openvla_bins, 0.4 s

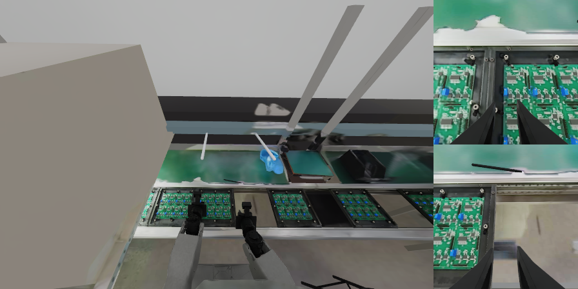R 145 384 693, -1 -7 100, 100 2 2, 27. L -107 361 749, -1 0 100, 100 2 1, 26. Base. Camera 827, 1 -72 -70

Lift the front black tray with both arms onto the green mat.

117 138 131 122 127 128 79 130 129 129 127 128 127 73 128 128 128
